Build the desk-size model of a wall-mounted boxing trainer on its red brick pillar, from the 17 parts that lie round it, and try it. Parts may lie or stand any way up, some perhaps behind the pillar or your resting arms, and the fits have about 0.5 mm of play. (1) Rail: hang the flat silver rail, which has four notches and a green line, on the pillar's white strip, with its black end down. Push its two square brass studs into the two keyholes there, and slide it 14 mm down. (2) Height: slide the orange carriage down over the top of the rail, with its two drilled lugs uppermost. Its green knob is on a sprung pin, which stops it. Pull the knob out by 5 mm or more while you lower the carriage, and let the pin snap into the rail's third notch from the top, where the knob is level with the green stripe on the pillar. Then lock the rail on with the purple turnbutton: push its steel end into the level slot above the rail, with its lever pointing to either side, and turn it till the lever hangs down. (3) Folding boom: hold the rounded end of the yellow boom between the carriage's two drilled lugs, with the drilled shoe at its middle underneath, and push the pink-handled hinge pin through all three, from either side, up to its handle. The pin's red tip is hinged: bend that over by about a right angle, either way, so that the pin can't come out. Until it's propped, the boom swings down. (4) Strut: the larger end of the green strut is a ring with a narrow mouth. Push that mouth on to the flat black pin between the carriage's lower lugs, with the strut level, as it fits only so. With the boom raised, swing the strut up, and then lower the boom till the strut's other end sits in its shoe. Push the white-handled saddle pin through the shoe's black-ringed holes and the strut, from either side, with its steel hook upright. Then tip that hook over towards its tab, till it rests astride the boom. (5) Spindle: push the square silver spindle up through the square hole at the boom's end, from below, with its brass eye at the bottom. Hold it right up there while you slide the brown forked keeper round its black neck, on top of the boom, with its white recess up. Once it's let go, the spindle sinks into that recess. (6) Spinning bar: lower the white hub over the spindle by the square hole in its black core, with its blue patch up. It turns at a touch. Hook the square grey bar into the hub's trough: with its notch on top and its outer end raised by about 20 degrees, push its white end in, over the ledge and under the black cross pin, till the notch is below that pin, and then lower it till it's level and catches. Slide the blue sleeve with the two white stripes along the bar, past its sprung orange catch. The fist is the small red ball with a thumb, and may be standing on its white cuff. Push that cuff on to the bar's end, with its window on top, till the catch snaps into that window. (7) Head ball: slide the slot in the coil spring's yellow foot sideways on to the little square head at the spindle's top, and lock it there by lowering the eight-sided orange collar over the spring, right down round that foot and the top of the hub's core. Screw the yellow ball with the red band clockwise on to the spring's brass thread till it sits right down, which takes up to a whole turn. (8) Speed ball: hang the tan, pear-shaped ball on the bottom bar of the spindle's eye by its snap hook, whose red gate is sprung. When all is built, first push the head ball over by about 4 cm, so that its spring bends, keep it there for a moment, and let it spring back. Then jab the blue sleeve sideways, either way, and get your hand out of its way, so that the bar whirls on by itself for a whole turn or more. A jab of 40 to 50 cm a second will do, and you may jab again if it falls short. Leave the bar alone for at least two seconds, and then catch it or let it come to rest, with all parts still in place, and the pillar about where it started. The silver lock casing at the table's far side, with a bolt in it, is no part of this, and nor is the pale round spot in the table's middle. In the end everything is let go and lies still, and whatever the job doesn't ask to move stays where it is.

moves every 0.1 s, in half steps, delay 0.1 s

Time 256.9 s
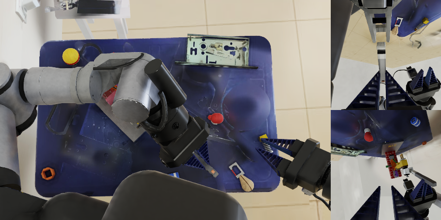C579 R554736274427552544439479423024e598690178 L524732262547577457568498573012e425689291

L497500503
L497500503
L497502503
L498502502
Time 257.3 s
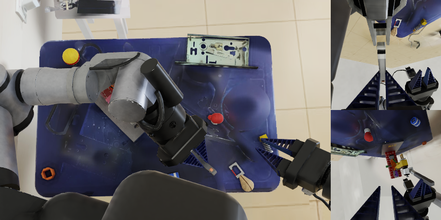C579 R554736274427552544439479423024e598690178 L523732262548577458568498573012e423689290

L497502505
L494504508
L492504510
L494504510
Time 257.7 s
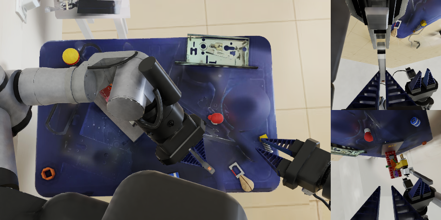C579 R554736274427552544439479423024e598690178 L522733263548577458568498573012e422689290

L494504508
L492504508
L495504505
L495504505
